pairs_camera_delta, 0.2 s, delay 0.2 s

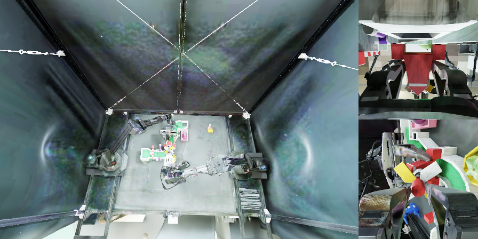R -72 225 1108, 0 -56 83, -4 83 56, 18. L -73 180 1185, -4 98 -20, 100 4 1, 42. Camera 1226, 2 -45 -90

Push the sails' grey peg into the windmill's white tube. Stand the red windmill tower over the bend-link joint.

R: position x=-1 y=-5 z=+14 rotation rx=+0.2 ry=+0.2 rz=-0.3 grip=-18 | L: position x=-2 y=+2 z=+4 rotation rx=-0.5 ry=-1.0 rz=+0.4 grip=-42
